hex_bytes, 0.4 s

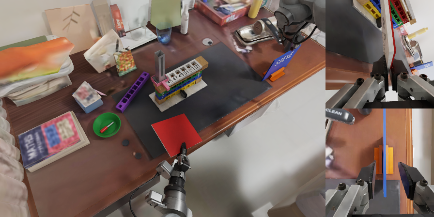R 514 619 668, 42 87 28, 55 0 -84, 34. L 70 738 287, 21 25 94, 47 -87 13, 3. Camera 814, -1 86 52, 100 1 0

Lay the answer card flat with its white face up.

800800800800800800A7DA497A16C497B7D99AAFFF
